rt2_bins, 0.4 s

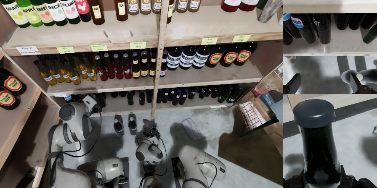R 309 -74 -60, 68 -39 -62, -51 -86 0, 55. L 347 342 333, 46 1 -89, 0 -100 -1, 88. Camera -94 37 1191, 53 -2 -85, -8 -100 -2

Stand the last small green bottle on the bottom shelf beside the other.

0 126 129 135 128 128 128 211 128 128 128 128 128 128 0
